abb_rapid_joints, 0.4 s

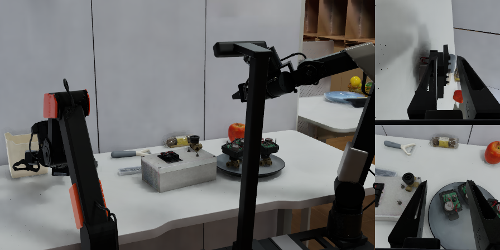R joints 54 77 -58 9 -41 19, 272 -149 252, 93 15 -34, 16 -99 0, 44. L joints 8 123 -48 -50 -31 -77, 497 320 46, 84 -40 -37, 34 -16 93, 23. Camera -902 494 528, 89 -36 -26, -38 -93 0
T_ROB_R: MoveAbsJ [53.8,77.0,-58.3,8.8,-40.9,19.2], vmax, fine, tool0;
T_ROB_R: g_MoveTo 44.1;
T_ROB_L: MoveAbsJ [7.8,122.6,-47.8,-50.4,-31.5,-76.9], vmax, fine, tool0;
T_ROB_L: g_MoveTo 23.3;

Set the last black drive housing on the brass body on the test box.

T_ROB_R: g_MoveTo 44.7;
T_ROB_L: MoveAbsJ [6.5,124.3,-50.5,-49.3,-30.4,-77.3], vmax, fine, tool0;
T_ROB_L: g_MoveTo 23.5;
